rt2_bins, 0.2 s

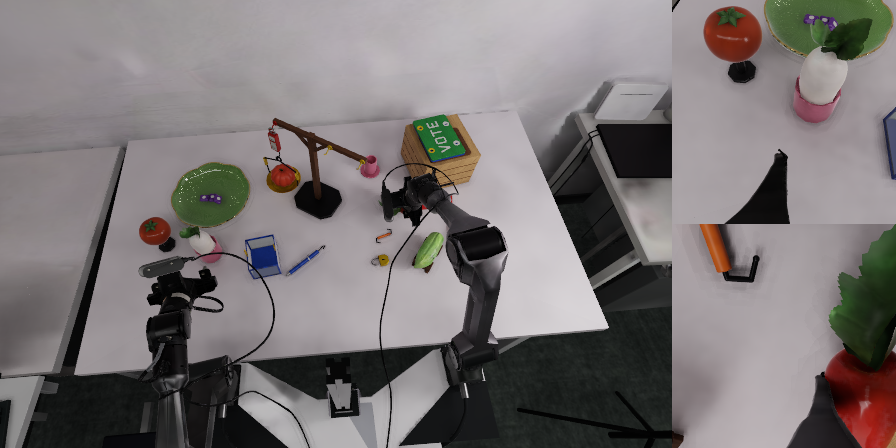R 445 -235 50, 34 -3 -94, 94 6 33, 39. L 208 342 204, 73 17 -66, 22 -98 -1, 76. Camera -148 1 1034, 49 -1 -87, -7 -100 -3

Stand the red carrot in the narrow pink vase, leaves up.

0 134 130 159 135 119 117 184 128 128 128 128 128 128 58
